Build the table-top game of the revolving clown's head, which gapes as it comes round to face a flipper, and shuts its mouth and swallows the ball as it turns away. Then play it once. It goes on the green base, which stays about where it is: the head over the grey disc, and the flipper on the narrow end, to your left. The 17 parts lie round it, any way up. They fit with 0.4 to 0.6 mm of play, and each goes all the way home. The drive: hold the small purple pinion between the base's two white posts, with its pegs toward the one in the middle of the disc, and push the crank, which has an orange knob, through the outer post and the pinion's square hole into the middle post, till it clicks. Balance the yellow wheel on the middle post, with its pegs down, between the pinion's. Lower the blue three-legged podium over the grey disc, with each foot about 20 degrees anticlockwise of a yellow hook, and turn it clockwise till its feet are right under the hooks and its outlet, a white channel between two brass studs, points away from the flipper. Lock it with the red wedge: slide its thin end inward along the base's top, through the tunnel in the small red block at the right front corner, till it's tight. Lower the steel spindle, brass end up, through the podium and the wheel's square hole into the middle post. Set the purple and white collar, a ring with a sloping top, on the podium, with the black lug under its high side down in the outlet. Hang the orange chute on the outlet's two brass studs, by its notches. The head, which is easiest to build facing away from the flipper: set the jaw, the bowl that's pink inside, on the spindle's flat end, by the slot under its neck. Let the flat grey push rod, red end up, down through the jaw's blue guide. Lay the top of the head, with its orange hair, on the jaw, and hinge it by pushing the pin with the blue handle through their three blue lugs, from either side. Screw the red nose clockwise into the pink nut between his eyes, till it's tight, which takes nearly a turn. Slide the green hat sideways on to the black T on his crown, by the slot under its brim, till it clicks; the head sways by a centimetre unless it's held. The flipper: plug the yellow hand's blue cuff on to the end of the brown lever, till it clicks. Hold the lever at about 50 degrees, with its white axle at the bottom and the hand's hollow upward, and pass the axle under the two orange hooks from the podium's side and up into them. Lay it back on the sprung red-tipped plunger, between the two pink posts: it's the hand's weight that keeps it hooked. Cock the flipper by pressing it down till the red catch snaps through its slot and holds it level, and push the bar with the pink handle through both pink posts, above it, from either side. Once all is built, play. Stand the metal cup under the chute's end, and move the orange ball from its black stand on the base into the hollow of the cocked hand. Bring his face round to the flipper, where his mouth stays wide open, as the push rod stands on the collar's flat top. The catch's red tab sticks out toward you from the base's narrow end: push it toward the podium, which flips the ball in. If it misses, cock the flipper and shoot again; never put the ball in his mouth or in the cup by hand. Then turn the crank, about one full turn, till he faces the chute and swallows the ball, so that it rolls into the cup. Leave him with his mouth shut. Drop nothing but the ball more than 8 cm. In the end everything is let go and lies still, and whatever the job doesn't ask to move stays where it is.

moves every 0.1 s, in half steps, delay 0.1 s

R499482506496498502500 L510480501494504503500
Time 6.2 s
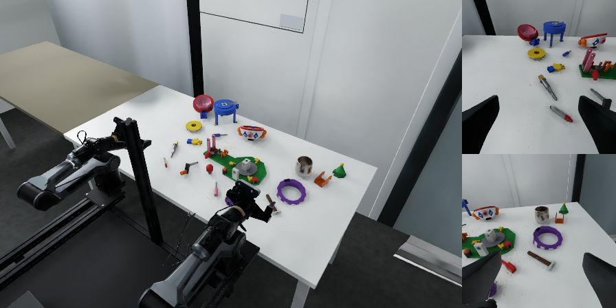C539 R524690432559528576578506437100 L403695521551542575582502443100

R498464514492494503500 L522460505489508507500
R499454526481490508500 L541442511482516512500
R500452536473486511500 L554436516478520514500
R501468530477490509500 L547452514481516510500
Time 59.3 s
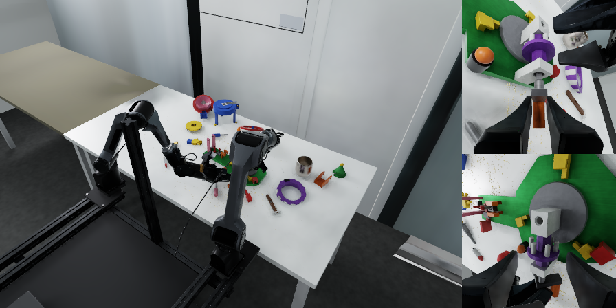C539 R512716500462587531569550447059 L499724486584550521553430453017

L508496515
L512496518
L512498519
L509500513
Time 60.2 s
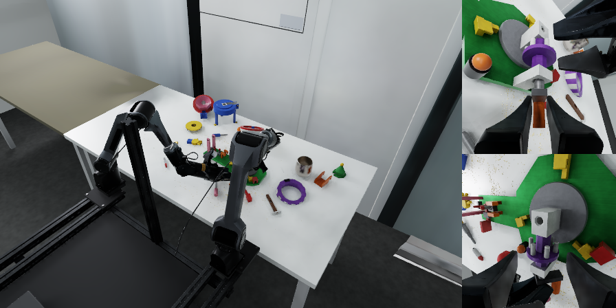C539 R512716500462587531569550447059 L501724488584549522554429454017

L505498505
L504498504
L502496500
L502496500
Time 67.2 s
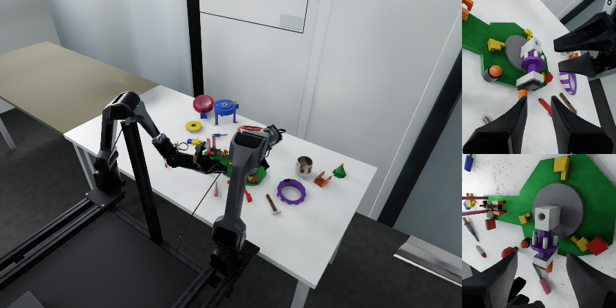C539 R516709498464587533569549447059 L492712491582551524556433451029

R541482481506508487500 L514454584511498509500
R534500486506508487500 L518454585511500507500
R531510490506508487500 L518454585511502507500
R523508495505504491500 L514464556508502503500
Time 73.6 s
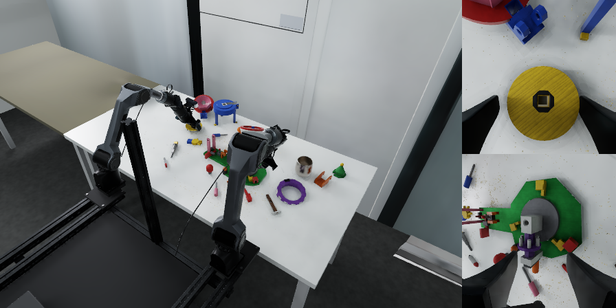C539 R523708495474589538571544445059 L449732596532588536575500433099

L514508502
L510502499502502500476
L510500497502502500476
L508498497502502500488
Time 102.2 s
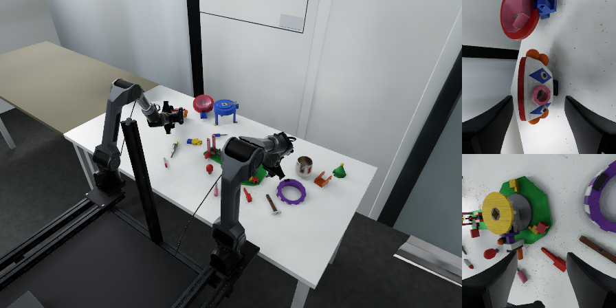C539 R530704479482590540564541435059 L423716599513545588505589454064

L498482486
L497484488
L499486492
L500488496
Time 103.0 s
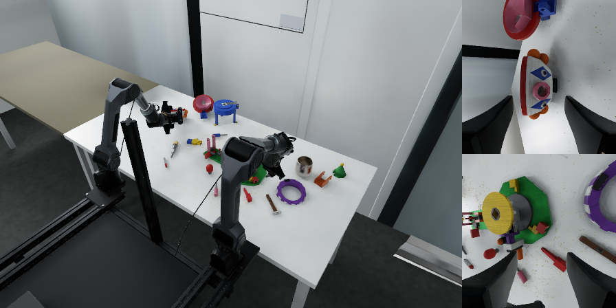C539 R530704479482590540564541435059 L423714597513545588505589454064

L500492500
L500496500
hold
hold
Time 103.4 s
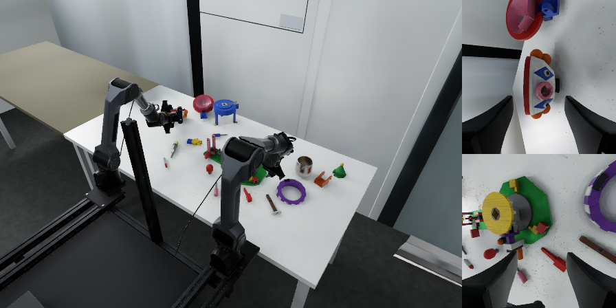C539 R530704479482590540564541435059 L423714597513544589505589455064

hold
L503482488498500496500
L509464477499500492500
L529460479496504479500
L544470485494506467500
L555482492489506458500
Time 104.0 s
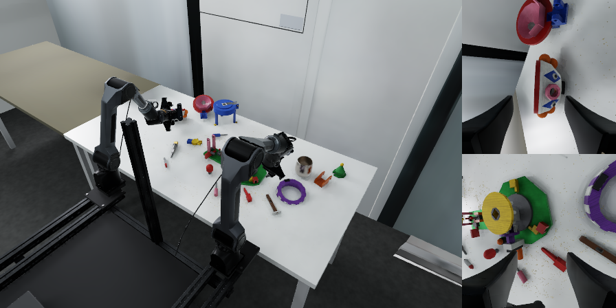C539 R530704479482590540564541435059 L425707594517543589514588455064

L565488497489510456500
L570488504487510456500
L572488506487510454500
L570496506483510456472
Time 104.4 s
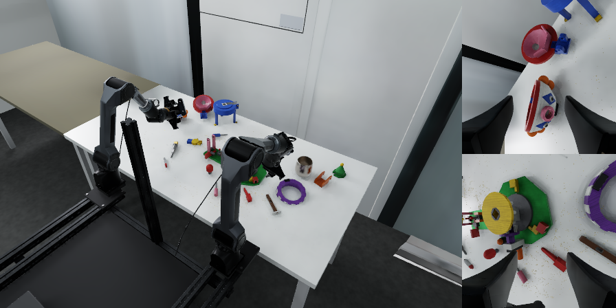C539 R530704479482590540564541435059 L435704594531541586533580450064

L568506504481510457472
L566512504478510461486
L564514503476510461500
L562516503472508463500
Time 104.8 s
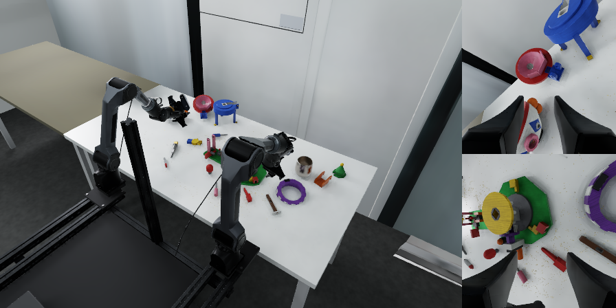C539 R530704479482590540564541435059 L446704595544541580548565441037

L562518501470508464500
L558522501468508466500
L556526501467508468500
L554530500465506470500
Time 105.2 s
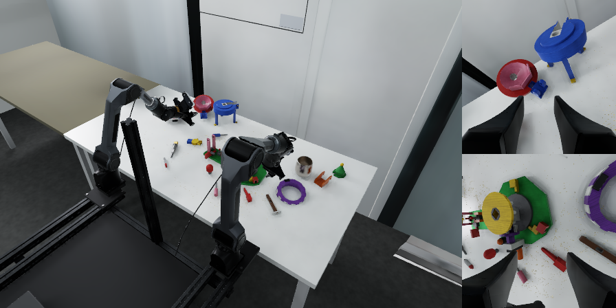C539 R530704479482590540564541435059 L455706594556542572557543430037

L552532500463504472500
L552536502463502474500
L552538504461502475500
L549542510464502482500
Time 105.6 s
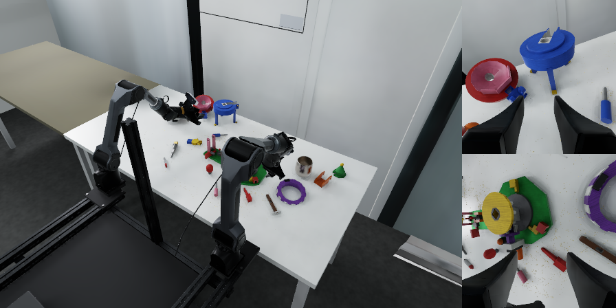C539 R530704479482590540564541435059 L464711595564545562562518424037

L543540513469500486500
L535538512477500491500
L525530511483498494500
L519524512490498499500
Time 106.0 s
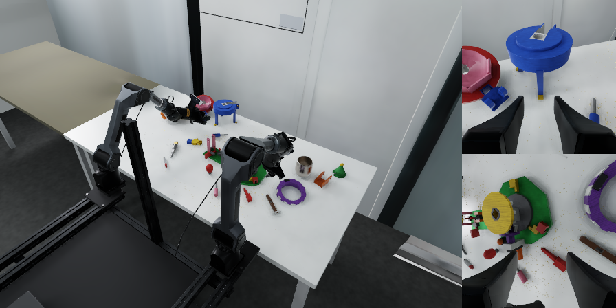C539 R530704479482590540564541435059 L470716596567548556563502422037

L517520512494500501500
L515518514
L513518514
L513518514498500502500
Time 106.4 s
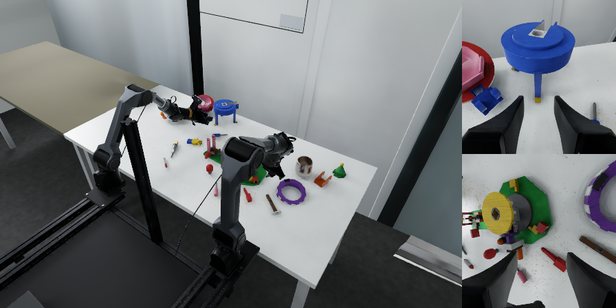C539 R530704479482590540564541435059 L473718597568549555563500422037

L513518514
L511516511
L507512509
L503510506
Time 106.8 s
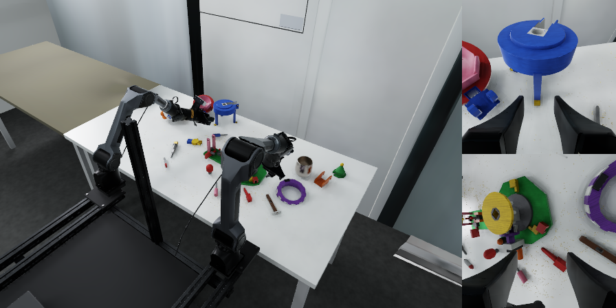C539 R530704479482590540564541435059 L474719598568549555563499422037

L500508504
L500508504
L500508504
L500508504
L500508504
L500504502
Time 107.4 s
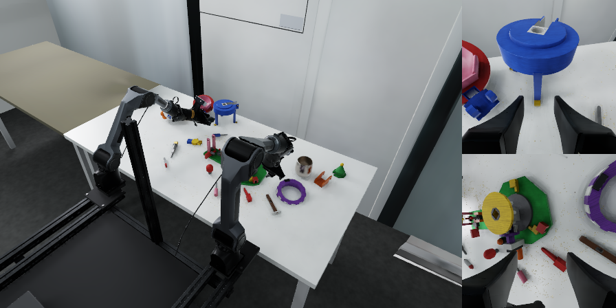C539 R530704479482590540564541435059 L474720599567550554563500422037

hold
hold
hold
L511508511
L520516518
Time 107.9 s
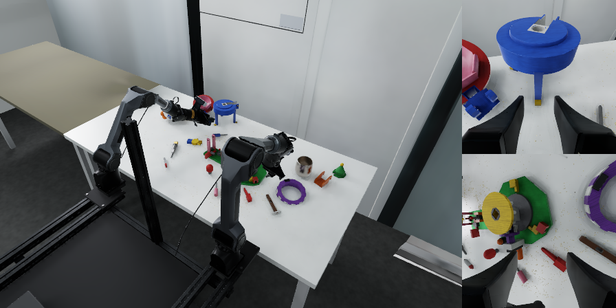C539 R530704479482590540564541435059 L475721600567550555563500422037

L522520521
L520518516
L516514514
L515510512
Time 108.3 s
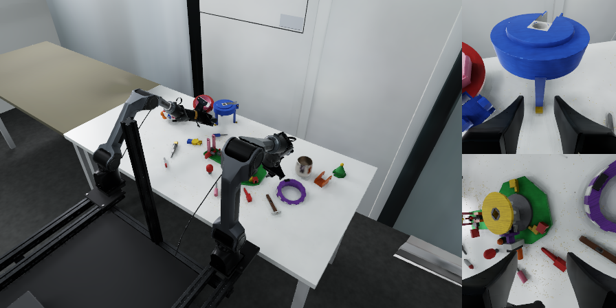C539 R530704479482590540564541435059 L478724603567550554563500422037

L513508510
L513510508
L513508508
L513508510
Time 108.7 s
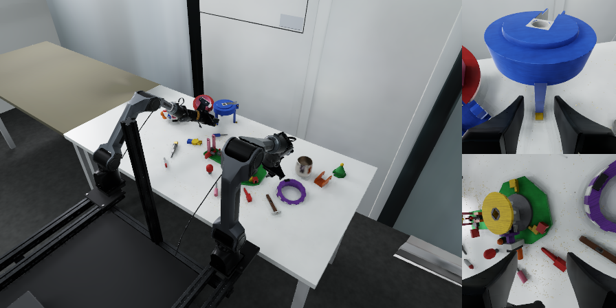C539 R530704479482590540564541435059 L481726605567550554563500422037

L507506507
L504504502500500500464
L502502500500500500464
L500500500500500500480
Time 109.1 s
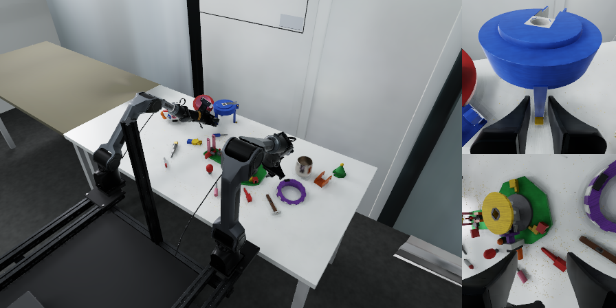C539 R530704479482590540564541435059 L482726605567550554563500422012

L500500500500500500490
L500500500500500500490
L500498500500500500489
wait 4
L505476495
L509452489498502498490
L527432459498510498490
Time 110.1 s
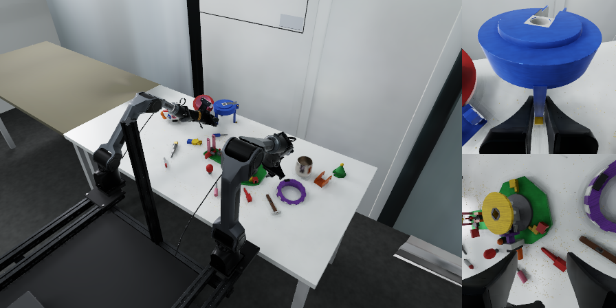C539 R530704479482590540564541435059 L482726605566552554563500423012

L546414431500516498490
L556420416502520496490
L554434414502520496490
L545448421502518498490
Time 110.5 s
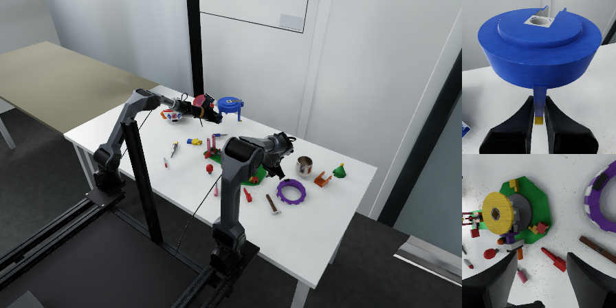C539 R530704479482590540564541435059 L489715593571552548556500417012

L537456424502516498490
L535456424502516496490
L533456421502516496490
L532458419502516496490
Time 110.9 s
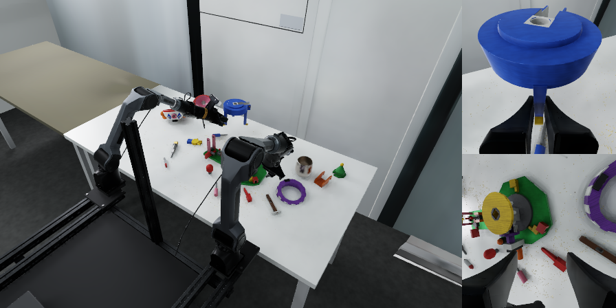C539 R530704479482590540564541435059 L495711580575552541548499412012

L532458417502518496490
L532458417502518496490
L528460415502518496490
L524462412502518496490
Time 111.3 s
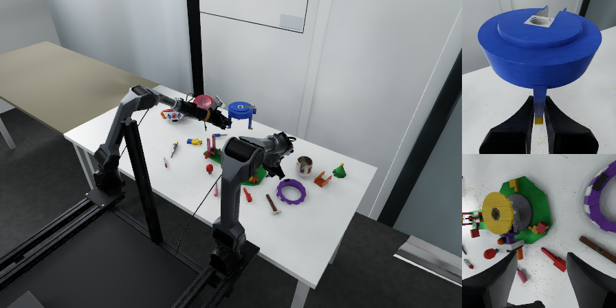C539 R530704479482590540564541435059 L500707567578553534540500408012

L522464412502520496490
L520464412503520494490
L518464412501520494490
L517464409503520494490
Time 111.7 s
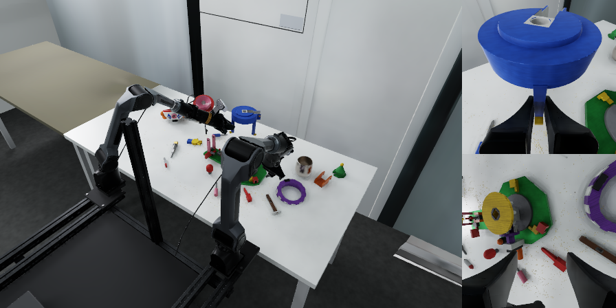C539 R530704479482590540564541435059 L503705553581553526531500405012

L515466407501520494490
L511468405501520494490
L509468406501520494490
L507470406501520492490
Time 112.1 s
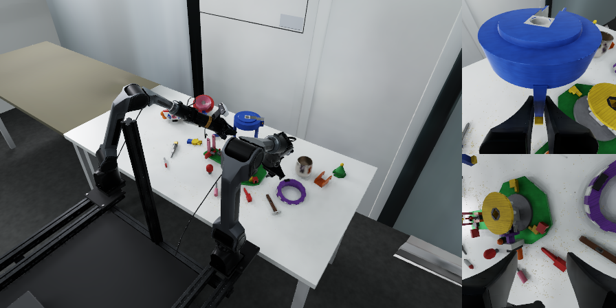C539 R530704479482590540564541435059 L505702538583554518521500402012

L503472406501520492490
L501474407499520492490
L498478413499520492490
L499482425499518492490
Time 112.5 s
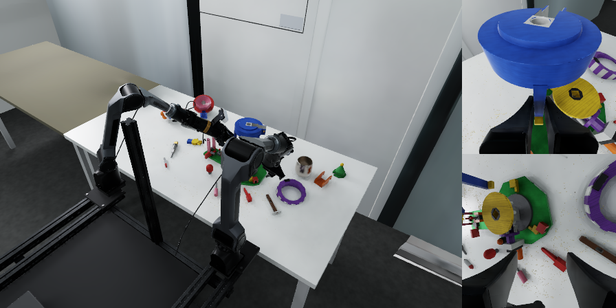C539 R530704479482590540564541435059 L505701523584553509511500401012

L497486437499514494490
L498486449499512494490
L499484458501510492490
L500482468501508492490
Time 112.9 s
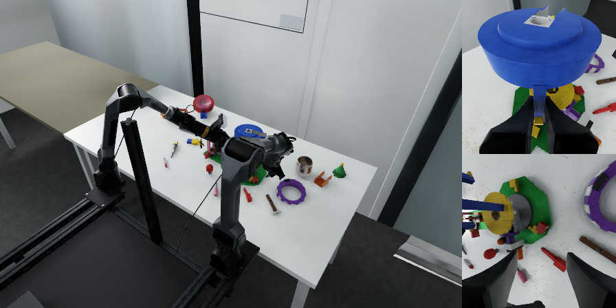C539 R530704479482590540564541435059 L504702514584554503504499400012

L501486478501506492490
L500492484499504492490
L501496488499502492490
L501498488499502492490
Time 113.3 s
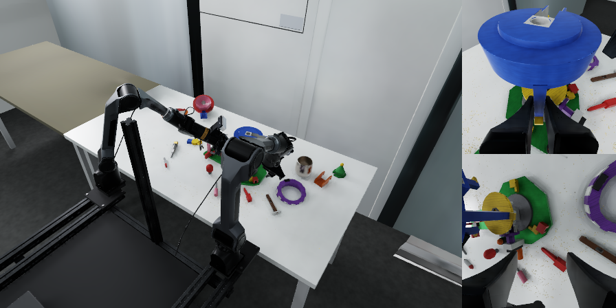C539 R530704479482590540564541435059 L504703512585553502502500400012

L501502488499502494490
L501504490499502494490
L503500492499502494490
L503494492499502494490
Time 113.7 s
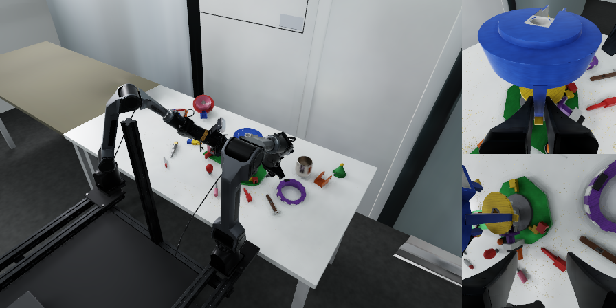C539 R530704479482590540564541435059 L503705511585552502502500400012

L503492492499502494490
L503492492499502494490
L503490494501502494490
L502492496
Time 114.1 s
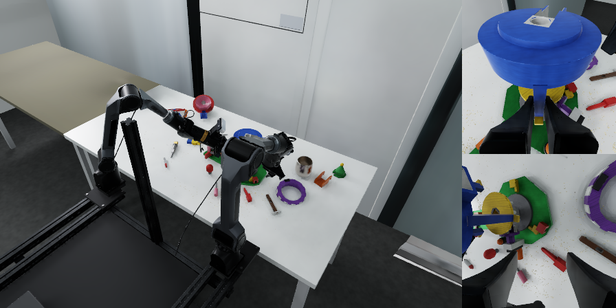C539 R530704479482590540564541435059 L504704511586551501502500400012

L502494498
L500496498
hold
hold
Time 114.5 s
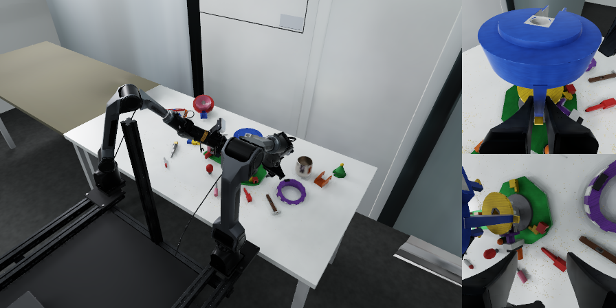C539 R530704479482590540564541435059 L504704510586550501501500400012

hold
hold
L502504500
L504510498500502500490
L504522498
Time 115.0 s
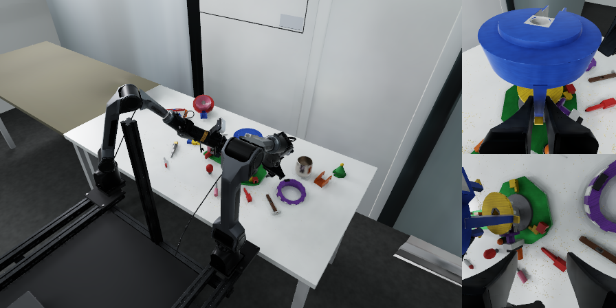C539 R530704479482590540564541435059 L504704510587550501501500400012

L502538500
L502546500
L500548502
L500546502
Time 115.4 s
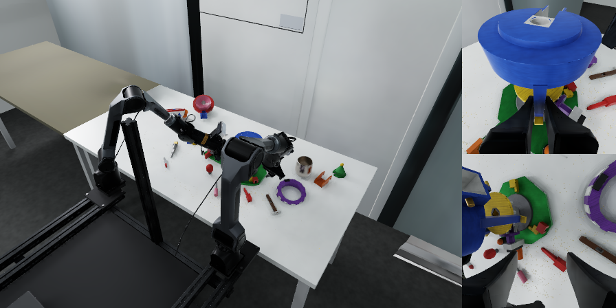C539 R530704479482590540564541435059 L504710510587550500500500400012

L500540502
L500532502
L500522502
L500520502
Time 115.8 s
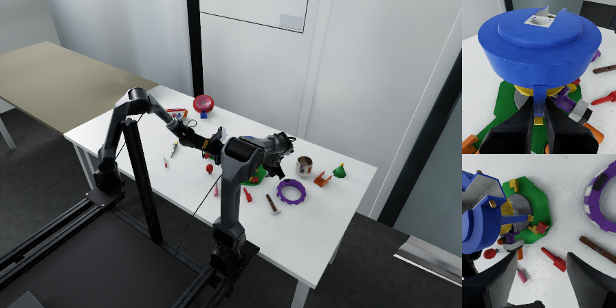C539 R530704479482590540564541435059 L504715510586550500500500400012

L500520502
L500524502
L498526502
L498524502
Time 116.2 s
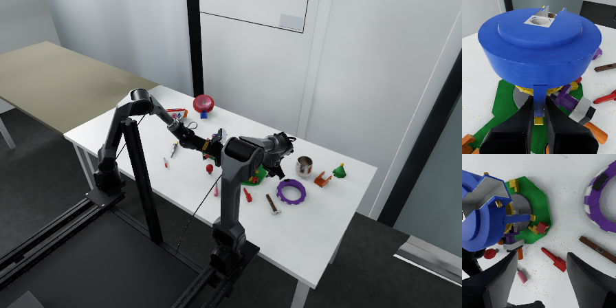C539 R530704479482590540564541435059 L505717510587550500500500400012

L498518502
L498510502
L500508502
L498508502
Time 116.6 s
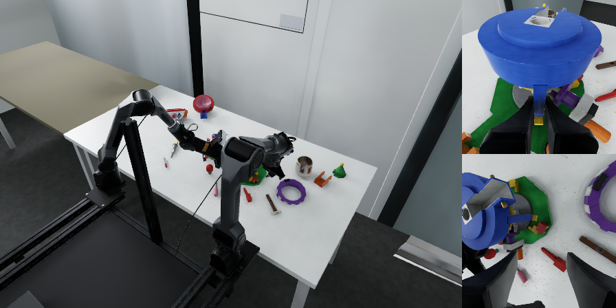C539 R530704479482590540564541435059 L504719510587550500500500400012

L498506502
L500504502
hold
hold
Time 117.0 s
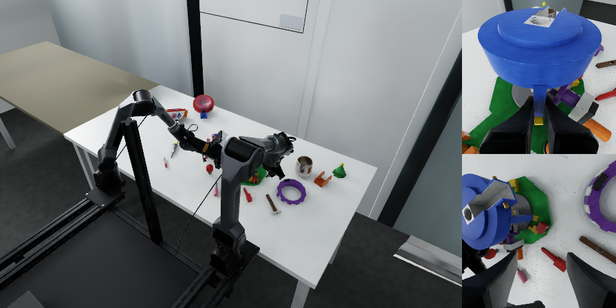C539 R530704479482590540564541435059 L504720510586551500500500400012

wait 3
L500504502
L500510502502498498490
L500512502
L498514502
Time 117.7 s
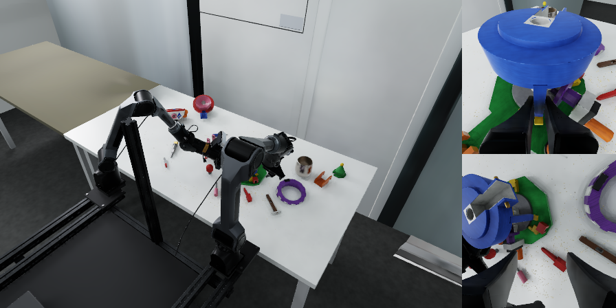C539 R530704479482590540564541435059 L504721510587550501501501400012

L498514500
L498516498
L498516498
L498510498
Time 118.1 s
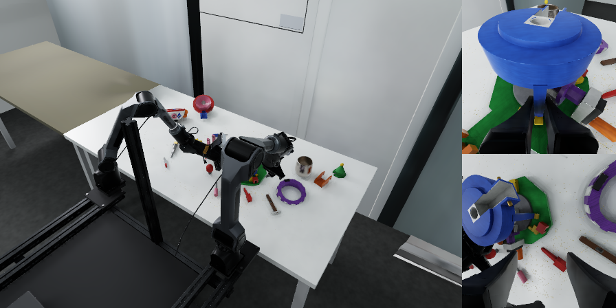C539 R530704479482590540564541435059 L504722511587550501501501400012

L498508498
L498508498
L498508498
L498508498
L498508498
L498508498
L498506498
L498506498
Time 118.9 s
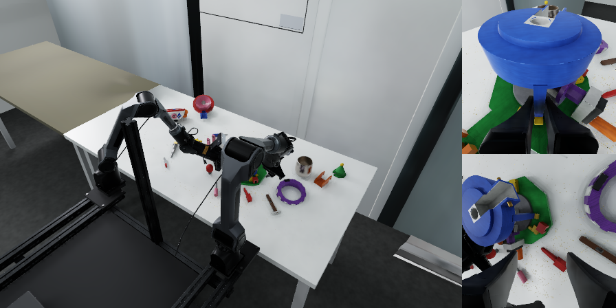C539 R530704479482590540564541435059 L504722511587549501501501400012

L498506498
L498506498
L500506498
L498506498
L500504498
L500504498
L500504498
L498504498
L500504498
L500504498
L500504498
L498496498
L496488498500500504490
L496488496
L496488498
L498484502
L498484502
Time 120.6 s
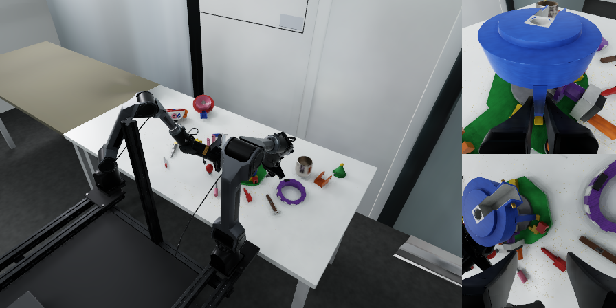C539 R530704479482590540564541435059 L504723510586551501501500400012

L500484502
L498484502
L498484502
L500486502
L500488502
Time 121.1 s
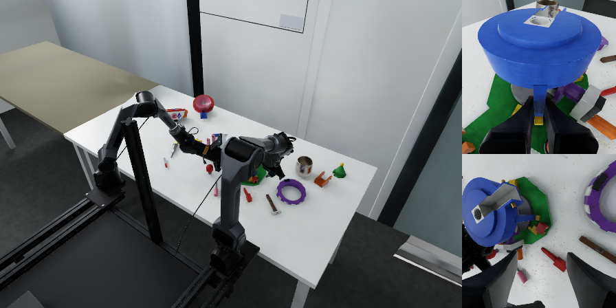C539 R530704479482590540564541435059 L504723510585552501501501400012

L500488502
L502490502
L502490500
L502492500
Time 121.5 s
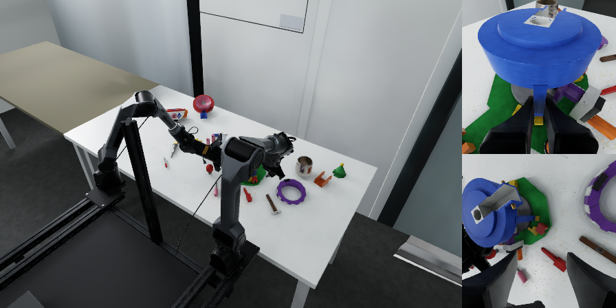C539 R530704479482590540564541435059 L503723510585552501501501400012

L502492500
L504492500
L504494498
L504494498
hold
L500508502
L500510502
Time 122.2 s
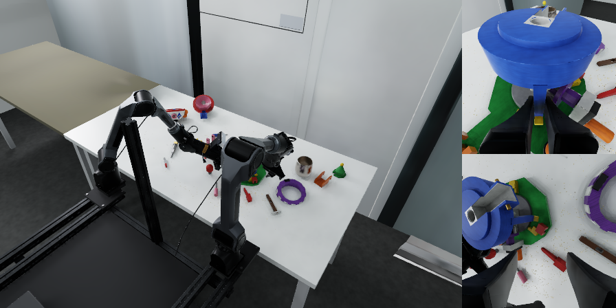C539 R530704479482590540564541435059 L504721509586550501501501400012

L500510502
L498512504
L495514509498500502490
L495516507
L498516504
L500516500
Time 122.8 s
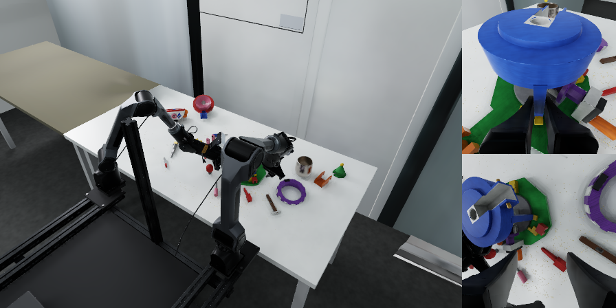C539 R530704479482590540564541435059 L503722511586550501501501400012

L498520498
L498518500
L498516500
L496516502
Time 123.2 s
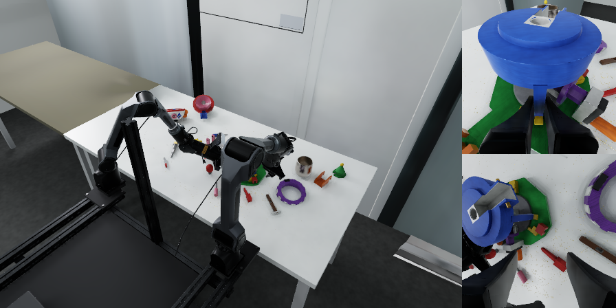C539 R530704479482590540564541435059 L504722511587549500501500400012

L496516502
L496516502
L496516500
L496516502
L496514502
L498514500
L498514500
L498514500
L496514502
L498514500
L498514500
L498514502
L496504496
L499494490500500504490
L499496492
L497498492
L499496494
L498496496
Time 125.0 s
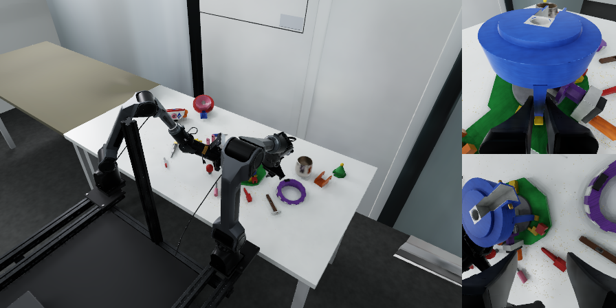C539 R530704479482590540564541435059 L503723510587550500500500400012

L498496496
L498496496
L498494498
L500492500
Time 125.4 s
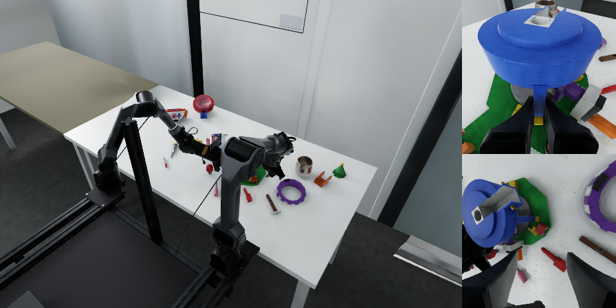C539 R530704479482590540564541435059 L503723510586551500500500400012

L500492498
L500492498
L500494500
L500494500
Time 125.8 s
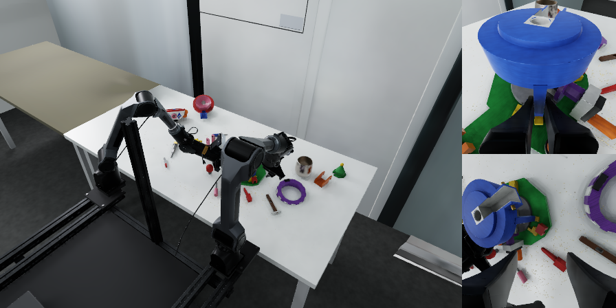C539 R530704479482590540564541435059 L503723510586552500500500400012

L500494500
L500490500
L500486498500502496490
L500488502
